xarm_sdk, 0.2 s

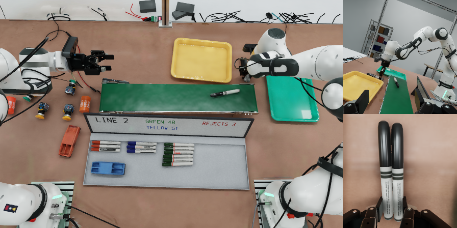R 619 -450 15, 0 0 -100, -2 -100 0, 34. L 547 229 260, 0 -100 0, -94 0 35, 76. Camera 7 3 1092, 34 -3 -94, -1 -100 3
right.set_servo_cartesian([619.0, -450.2, 14.9, -180.0, 0.0, -1.2])
right.set_gripper_position(324)
left.set_servo_cartesian([547.2, 228.6, 260.1, 89.3, -69.8, 0.5])
left.set_gripper_position(724)

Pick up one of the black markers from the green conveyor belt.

right.set_servo_cartesian([617.0, -449.5, 21.9, -180.0, 0.1, -1.3])
right.set_gripper_position(0)
left.set_servo_cartesian([547.3, 228.6, 260.2, 89.4, -69.7, 0.4])
left.set_gripper_position(728)
